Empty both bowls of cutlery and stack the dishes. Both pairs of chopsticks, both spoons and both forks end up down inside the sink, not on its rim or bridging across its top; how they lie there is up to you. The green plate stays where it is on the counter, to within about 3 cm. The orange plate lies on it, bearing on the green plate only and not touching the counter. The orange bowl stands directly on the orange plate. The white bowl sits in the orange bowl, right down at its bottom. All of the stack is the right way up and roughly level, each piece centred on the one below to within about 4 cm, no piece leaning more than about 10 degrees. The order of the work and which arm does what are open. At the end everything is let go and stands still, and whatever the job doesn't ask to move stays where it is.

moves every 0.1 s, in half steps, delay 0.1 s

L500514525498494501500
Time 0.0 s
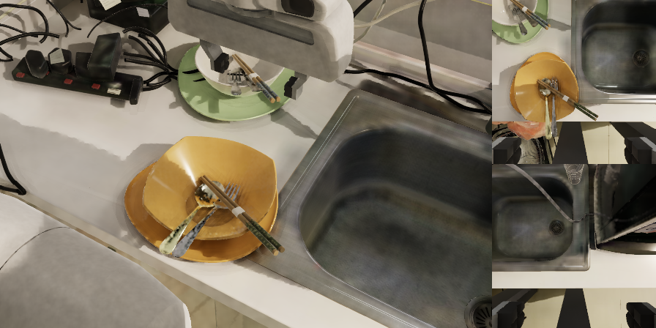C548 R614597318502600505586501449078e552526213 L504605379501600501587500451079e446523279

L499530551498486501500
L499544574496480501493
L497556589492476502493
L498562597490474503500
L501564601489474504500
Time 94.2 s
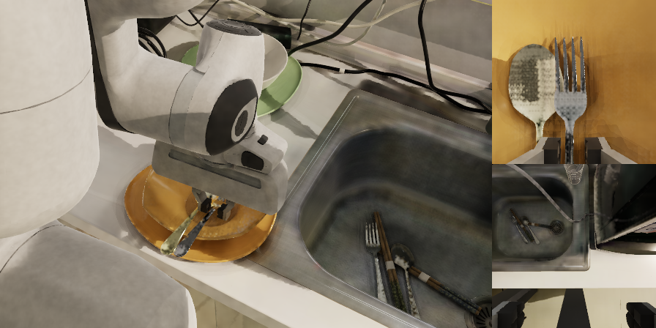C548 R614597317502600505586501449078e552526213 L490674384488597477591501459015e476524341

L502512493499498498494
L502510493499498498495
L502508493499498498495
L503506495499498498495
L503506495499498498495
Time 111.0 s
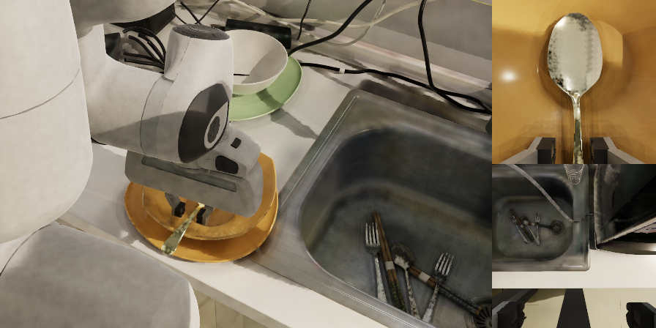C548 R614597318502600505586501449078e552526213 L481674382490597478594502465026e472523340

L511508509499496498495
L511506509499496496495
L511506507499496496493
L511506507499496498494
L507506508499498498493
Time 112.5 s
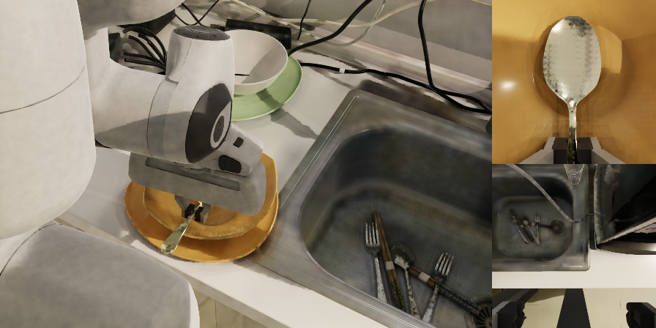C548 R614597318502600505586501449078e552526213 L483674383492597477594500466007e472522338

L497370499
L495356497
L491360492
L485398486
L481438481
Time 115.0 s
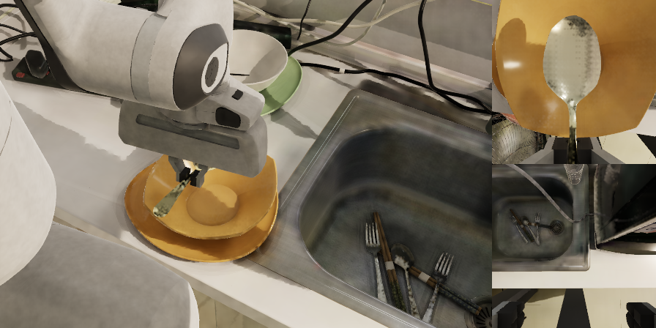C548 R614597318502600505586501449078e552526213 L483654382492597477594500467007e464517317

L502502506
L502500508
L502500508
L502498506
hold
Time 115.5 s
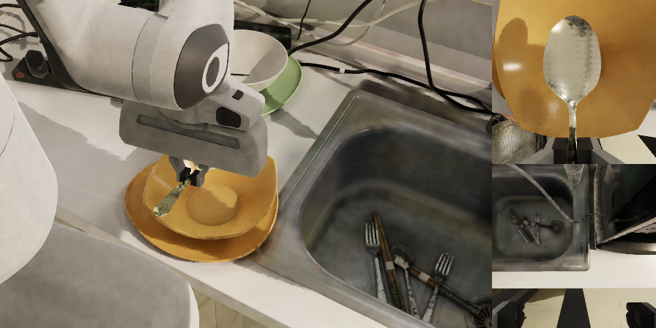C548 R614597318502600505586501449078e552526213 L483654383492597478594500467007e464517318

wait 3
L530502501502502499500
L558504504506502498500
L585508509508504498500
L602510509509504495500
L606512510508502493500
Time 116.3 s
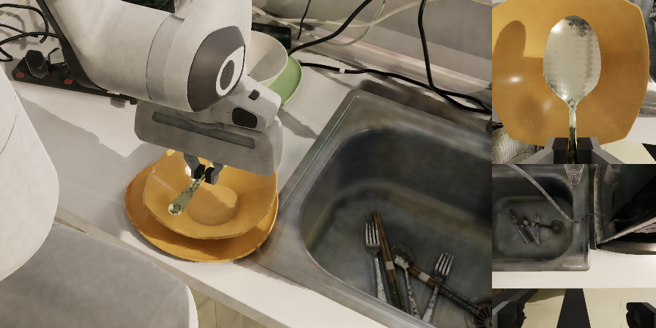C548 R614597318502600505586501449078e552526213 L491654384491598483593502464007e466517320

L606514510506502494500
L602518511506502494500
L600520512506500494500
L600524512506500492500
L600526512506500492500
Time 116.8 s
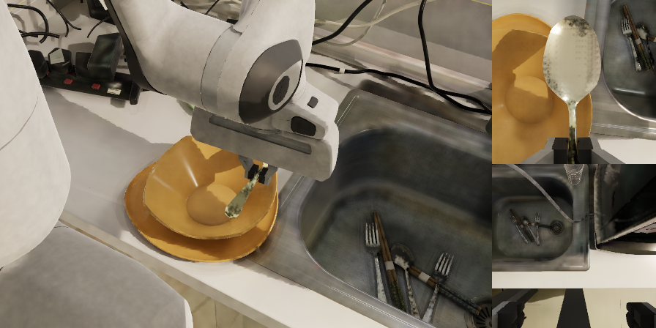C548 R614597318502600505586501449078e552526213 L510657387493599489592502461007e473519326

L599530513506500492500
L599532513506500494500
L597536513506500494500
L597538513506502494500
L595542514507502496500
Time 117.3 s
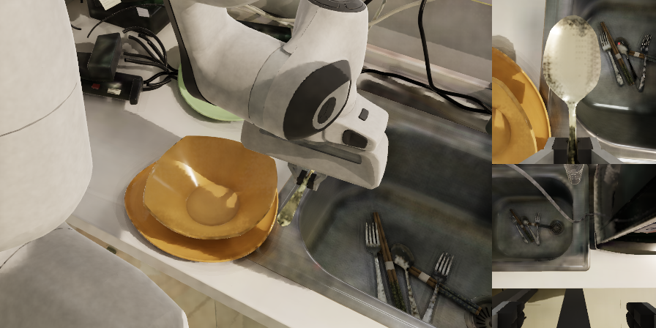C548 R614597318502600505586501449078e552526213 L529663388498600495591500459007e483524334

L591544515507504496500
L589548516510504497500
L587550516510504497500
L583556515511504496500
L579562517511504496500
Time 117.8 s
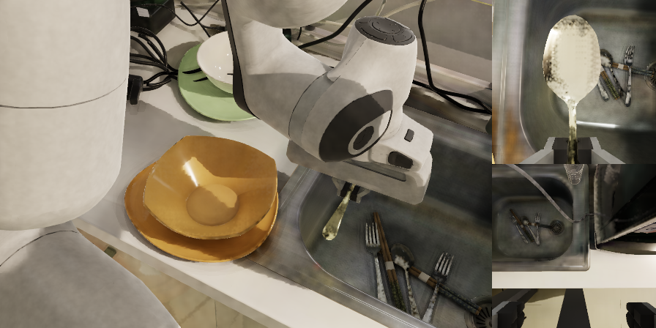C548 R614597318502600505586501449078e552526213 L544671389500600500590500456007e493530342

L569570518508502498500
L562576516
L553584515
L547588514
L537592511
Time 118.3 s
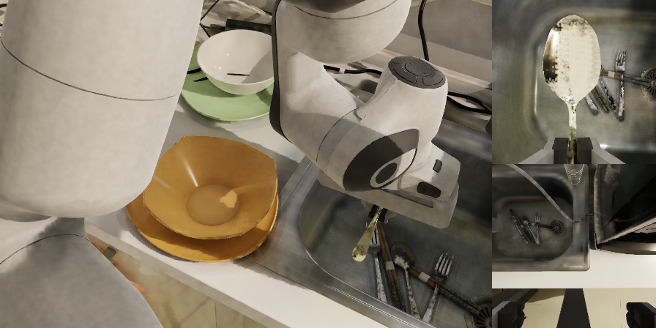C548 R614597318502600505586501449078e552526213 L555685389501600502589500455007e505541348

L531592511
L532592509
L534590508
L545582504
L557576501
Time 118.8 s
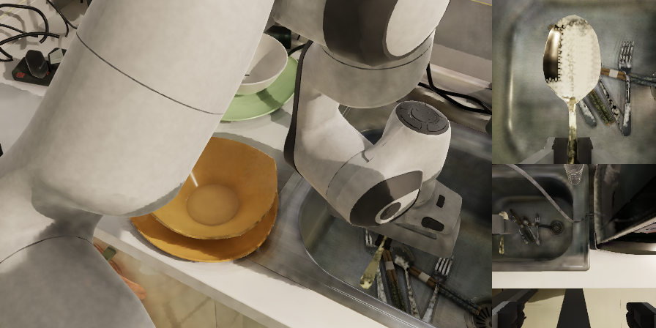C548 R614597318502600505586501449078e552526213 L561704387501600502589500455007e516556353

L572564496
L584554492
L589544490
L591540490
L591538490
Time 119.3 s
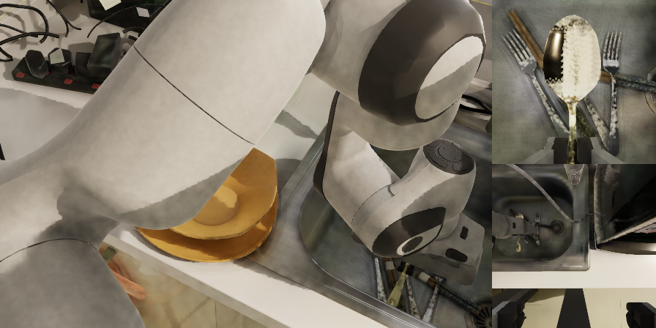C548 R614597318502600505586501449078e552526213 L575715382502600503589500454007e525569351

L592536492
L590536492
L586534493
L569526499
L558524503
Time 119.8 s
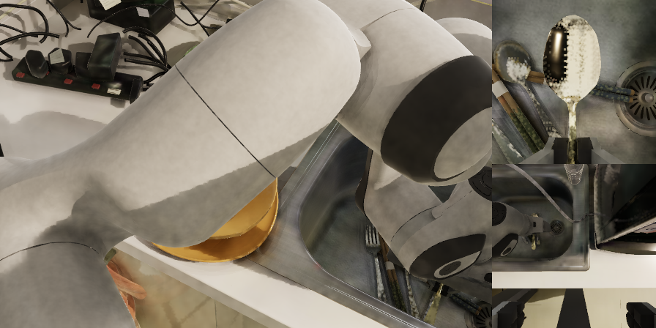C548 R614597318502600505586501449078e552526213 L588721378501600503588500453007e530577348

L548520506
L540516508
L534512508
L528512510
L522510510
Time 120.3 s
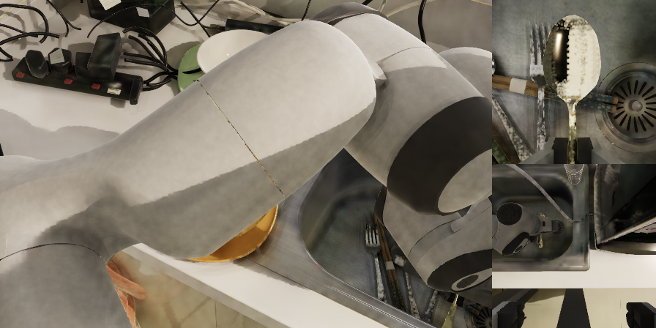C548 R614597318502600505586501449078e552526213 L594727377501600503588500453007e533585346

L518510511
L516510512
L516508510
L516504510
L514500510
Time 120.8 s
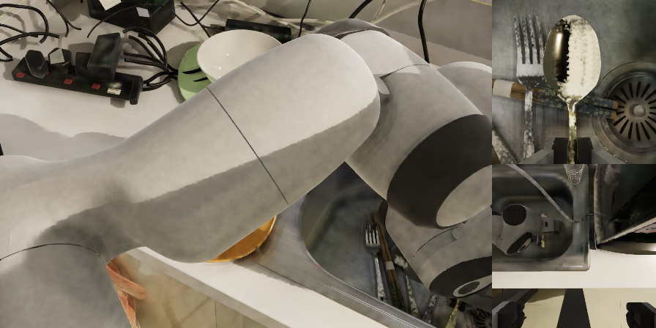C548 R614597318502600505586501449078e552526213 L595730377501600503588500453007e534588346

L512496511
L512492511
L510490511
L510488511500494500526
L510488511500494500526
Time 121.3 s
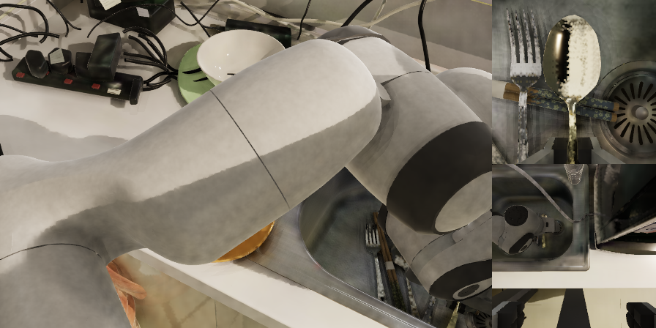C548 R614597318502600505586501449078e552526213 L595731377501600503589500454015e534589346

L509488510500496500518
L506492504
L501494502
L498496501
L496498499
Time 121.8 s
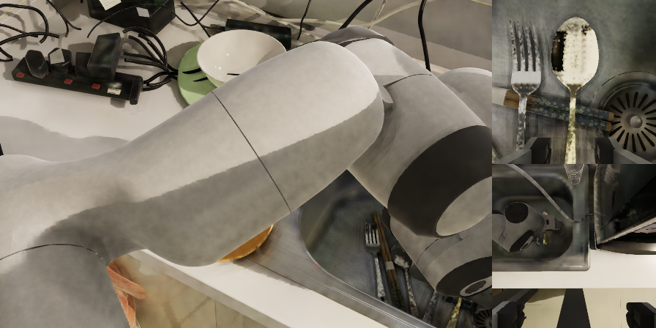C548 R614597318502600505586501449078e552526213 L597730378501600503590500456033e534589345

L496498499
L497498499
L497496499
L497496499
L497496499
L497498499
L497498499
L497498499
L497498499
L497498499
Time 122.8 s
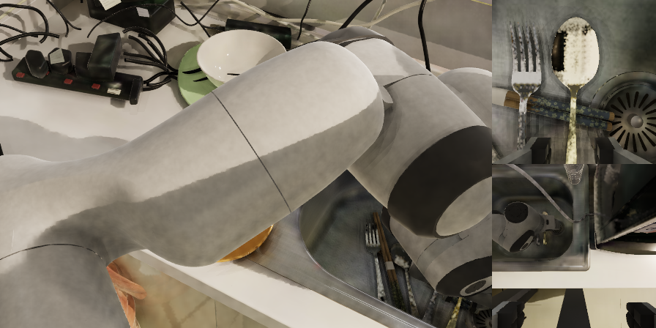C548 R614597318502600505586501449078e552526213 L597730378501600503590500455033e534588345

L497498499
L497498499
L475482506
L450466514
L431452522
L419440528
L414436527
L416436525
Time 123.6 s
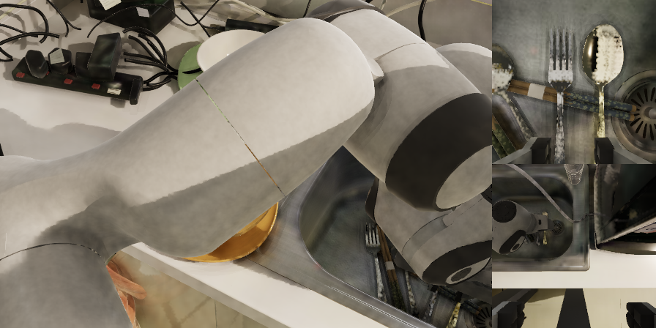C548 R614597318502600505586501449078e552526213 L587723382500600503590501456033e531580348

L417438522
L418440520
L420440519
L422440519
L425436520
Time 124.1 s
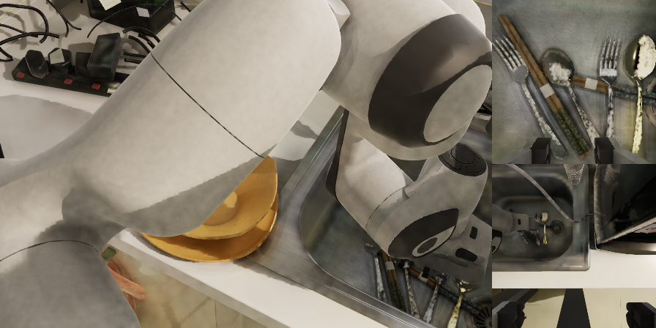C548 R614597318502600505586501449078e552526213 L570712387500600503590501456033e523565351

L428432519
L432404516
L435378513
L440354504
L444338497
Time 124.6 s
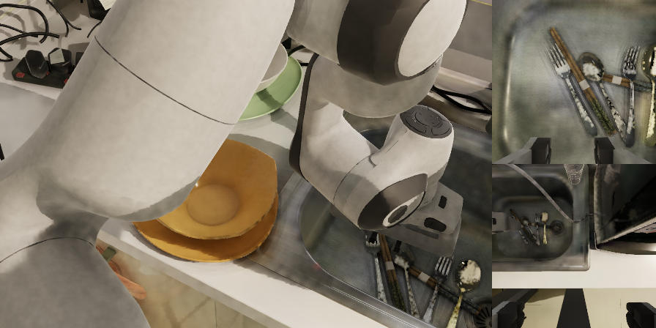C548 R614597318502600505586501449078e552526213 L558697391500600503590501457033e513551350

L437334480507502515500
L430338470514500529500
L435368466520496542500
L449398464523492545500
L459428465523492547500
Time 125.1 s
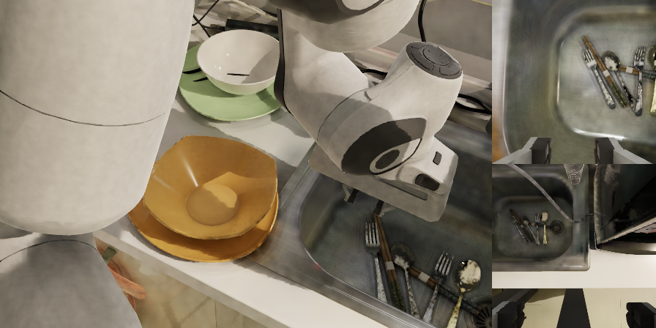C548 R614597318502600505586501449078e552526213 L545670387482598508589519458033e501532336

L460446473524492549500
L457458484526492548500
L458460493529492550500
L458464501530492549500
L463466508530492549500
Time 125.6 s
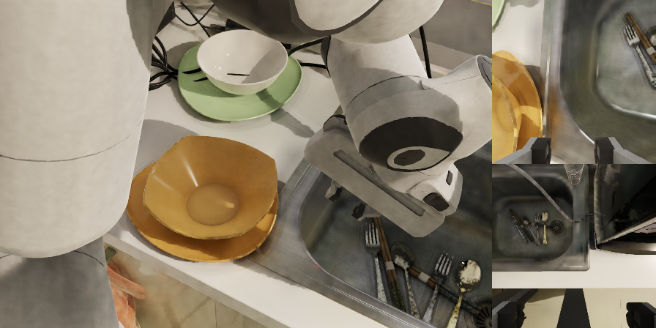C548 R614597318502600505586501449078e552526213 L534662379451586515579551466033e498527326

L457476518527496540500
L454486525524498528500
L458494532521500519500
L460504534518500509500
L466510532516502503500
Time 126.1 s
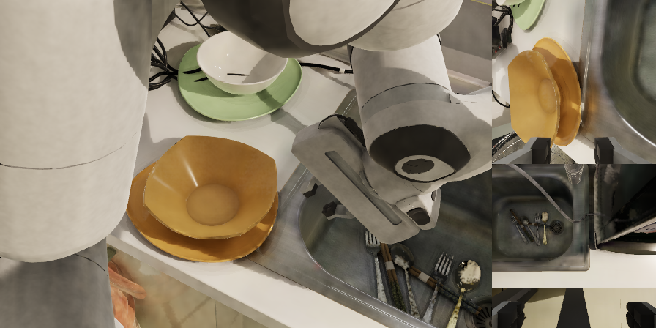C548 R614597318502600505586501449078e552526213 L523659379434573519568568472033e498526325

L474512529513502502500
L483512526512504498500
L490512526511504496500
L492512528513504496500
L493512530513504496500
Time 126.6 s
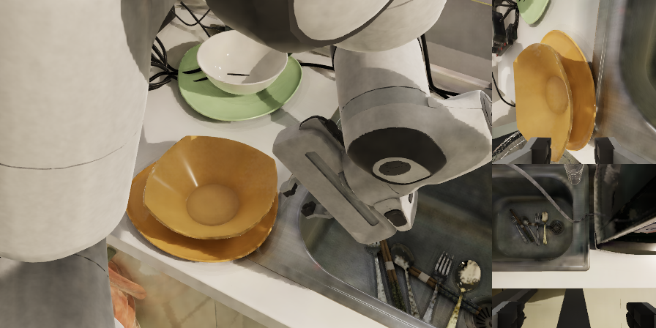C548 R614597318502600505586501449078e552526213 L518660380433572519566570473033e498526325

L497510528511502496500
L498510528511502496500
L499510530511504496500
L501508529511504496500
L505508528511504496500
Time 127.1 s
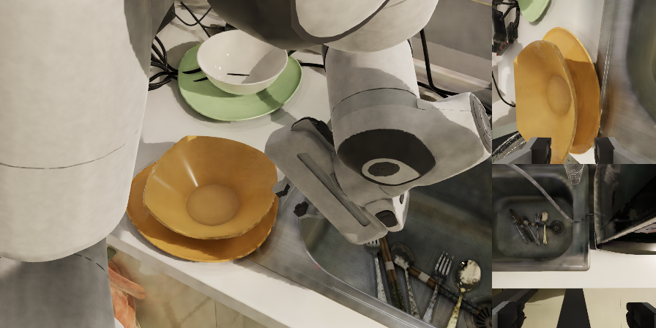C548 R614597318502600505586501449078e552526213 L516661380433571520566570473033e498526325

L506506525511502496500
L509506527511504494500
L509506527511504494500
L509506527511504496500
L507506521510502497500
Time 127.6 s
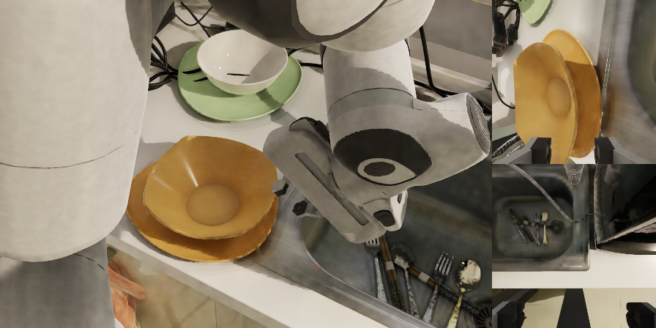C548 R614597318502600505586501449078e552526213 L516661382434572522567570474033e498526326

L504506513506500498500
L505506509
L504504505
L503504503
L505502503
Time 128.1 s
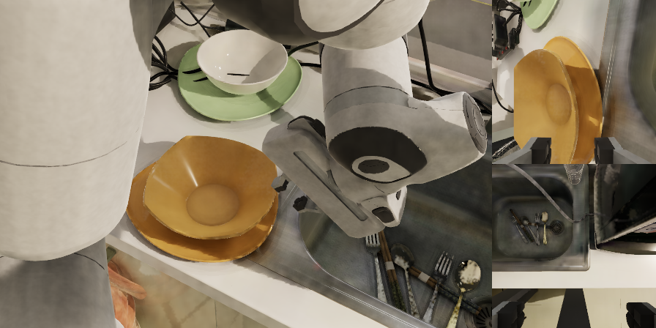C548 R614597318502600505586501449078e552526213 L516662383435572524568569476033e498527326

L505502503
L505500503
L505500503
L504498501
hold
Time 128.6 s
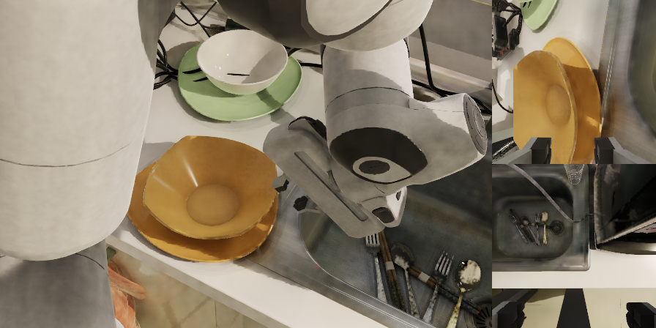C548 R614597318502600505586501449078e552526213 L517662384435572524568569476033e499527327

hold
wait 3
L478520505501502502500
L459542511501504502500
L454550513
L452554509497504499500
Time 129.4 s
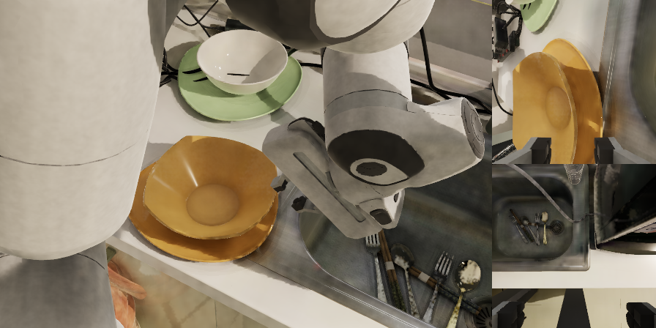C548 R614597318502600505586501449078e552526213 L514666385434571526566571475033e501529328

L458544507
L464534507
L472524505
L478518503
L483510499
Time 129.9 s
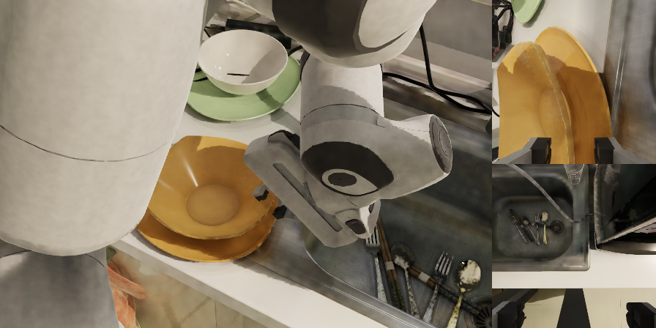C548 R614597318502600505586501449078e552526213 L509672387434571525566571474033e504531331

L487506498
L491502497
L491502497
L491500497501500496468
L491500497501500496468
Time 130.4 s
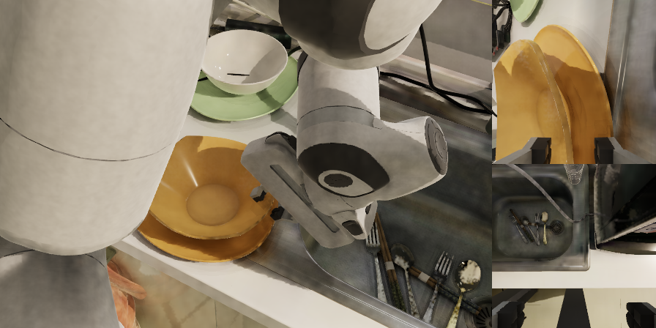C548 R614597318502600505586501449078e552526213 L509672387434571525566571474017e505532331

L490500495501500497484
L494500494499502498493
L493500492499502498493
L496500493499502496493
L496500493
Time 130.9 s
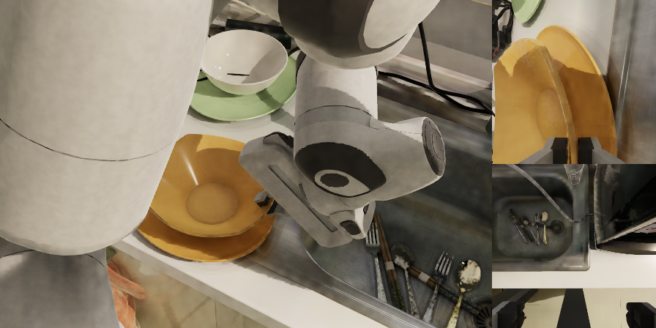C548 R614597318502600505586501449078e552526213 L508672388434571526566571474007e504532331

L496500493
L496486493
L496474493
L496442493503500510493
L496412493507500521493
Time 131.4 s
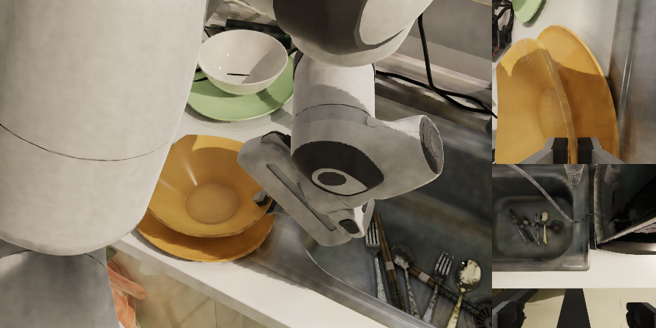C548 R614597318502600505586501449078e552526213 L507670388433569527565572476006e503530330

L499420492506502519494
L508440491504502513495
L508462493502502506495
L503474495
L501478496
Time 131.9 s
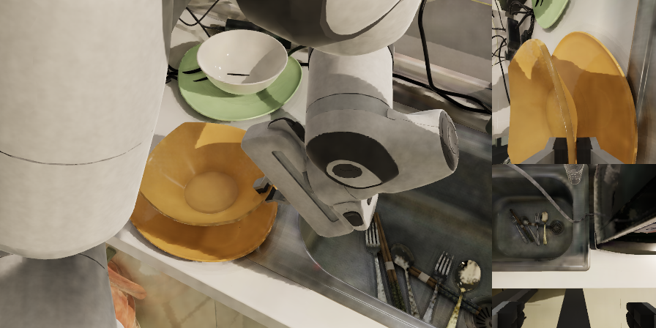C548 R614597318502600505586501449078e552526213 L507664387429565528561576477006e499528328

L501478496
L503480497
L503484497
L504490499
L499496498
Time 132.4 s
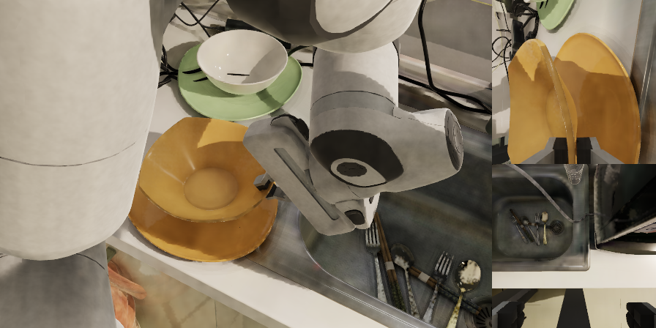C548 R614597318502600505586501449078e552526213 L508661387429564529560577478006e499527327

hold
L495504497
L497504497
L499504498
hold
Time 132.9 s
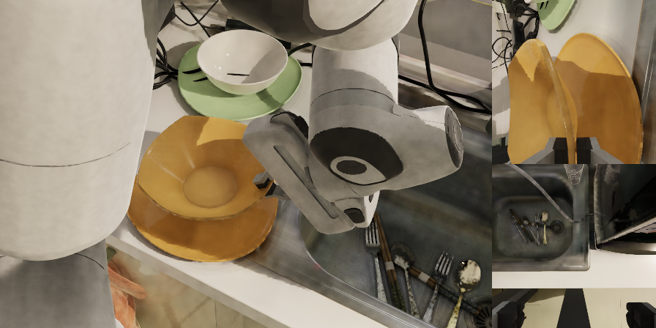C548 R614597318502600505586501449078e552526213 L507661387429564529559577477006e498527327

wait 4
L525506479498492501495
L547508462498482501495
L567510447498476501495
L581510445501474504495
L586512447502474506495
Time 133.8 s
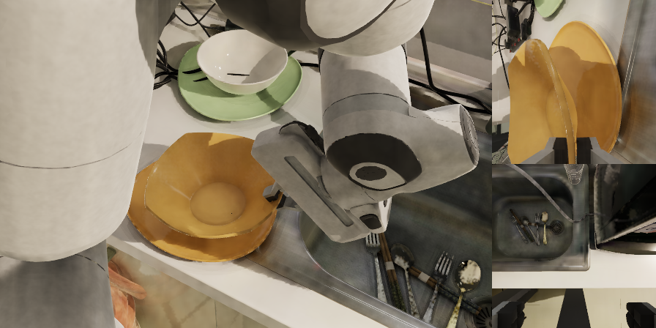C548 R614597318502600505586501449078e552526213 L513661379428567519564575481006e500527325

L585518450504472507495
L583522450505470509495
L581524451505470509495
L580526449505470509495
L581526451505470509495
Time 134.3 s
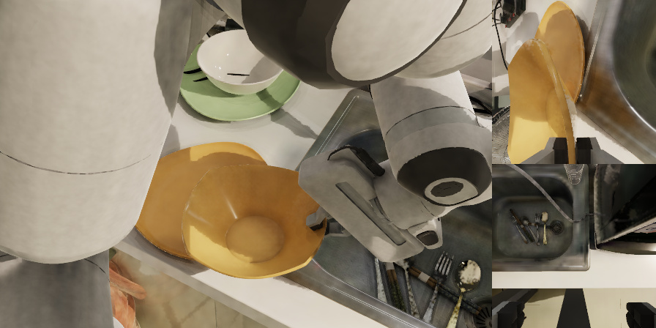C548 R614597318502600505586501449078e552526213 L528662367426567505566575491006e506531324

L560522466505476509495
L552528473505480509495
L545534477504480507495
L541536476504480507495
L536534480504484507495
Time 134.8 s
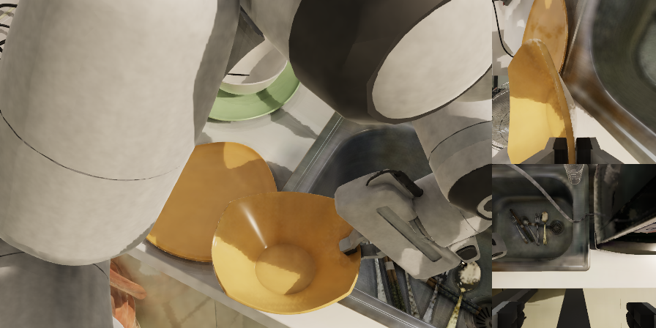C548 R614597318502600505586501449078e552526213 L537665359425566496566575499006e513535323

L526536490505488509495
L518536496504492507495
L513534500504494507495
L509534501506494506495
L511534501506494504495
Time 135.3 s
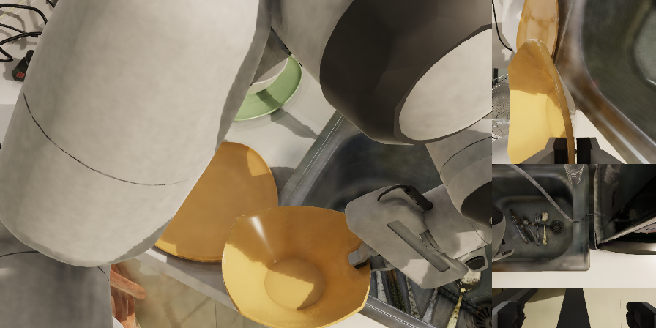C548 R614597318502600505586501449078e552526213 L539668358424565494565576500006e516538324

L511534501506494504495
L511534501505496503495
L511534501505496503495
L511530501505496503495
L511524501503496503495
